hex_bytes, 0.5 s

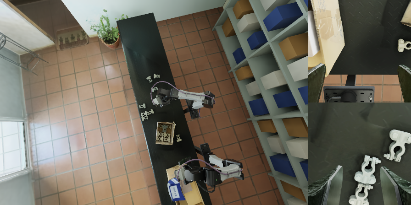R 76 1200 225, -42 88 -22, -46 0 89, 44. L 210 1003 -277, -50 85 -14, -24 1 97, 87. Camera 1331, 0 98 18, 100 0 0

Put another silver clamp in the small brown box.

6E19BB8D170A85D963799800800800800800800000
